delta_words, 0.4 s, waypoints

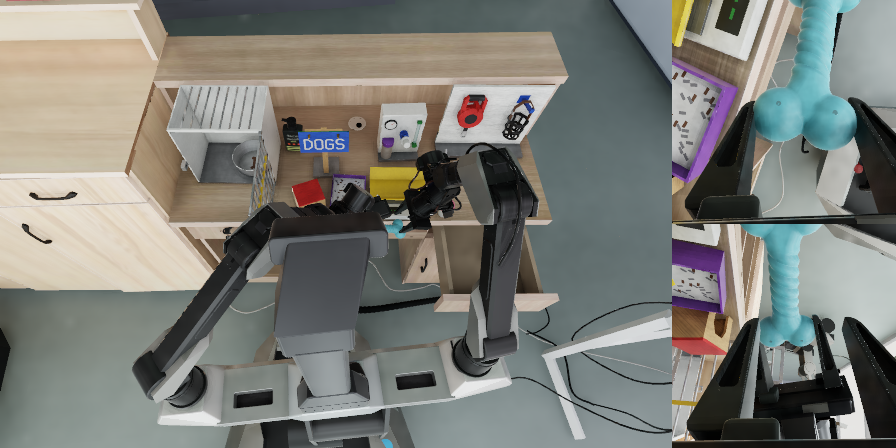R 157 870 457, -46 89 -1, 16 8 -98, 48. L 76 904 455, 49 80 34, 36 17 -92, 54. Camera 997, -1 89 46, 100 2 0

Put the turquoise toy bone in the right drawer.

R left 36 down 55 away 9 tipaway 1 ccw 1 tipright 1 close 1 L right 0 close 41
